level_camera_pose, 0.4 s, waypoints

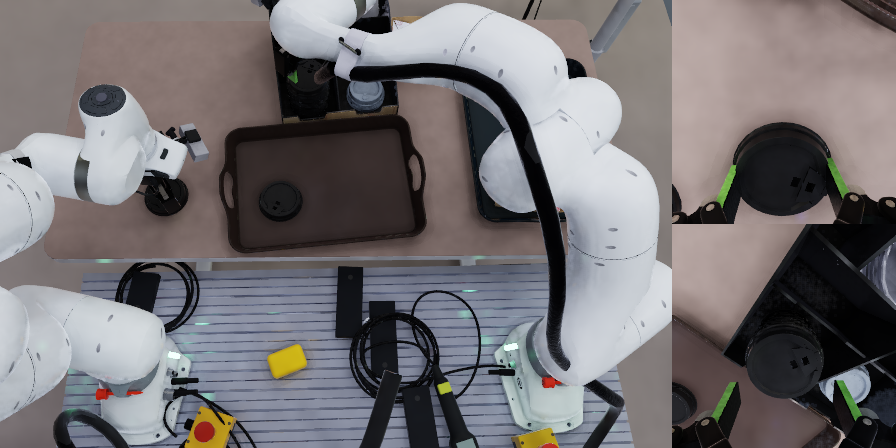R -50 929 720, 1 100 1, 68 -1 73, 87. L -349 1054 490, 0 100 0, 54 0 -84, 75. Camera 1066, 1 93 37, 100 -1 0
R488732430501600501568499573087 L413764373500600500554500416075

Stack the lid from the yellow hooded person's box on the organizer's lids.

R519733416500600500572500569088 L413764373500600500554500416067
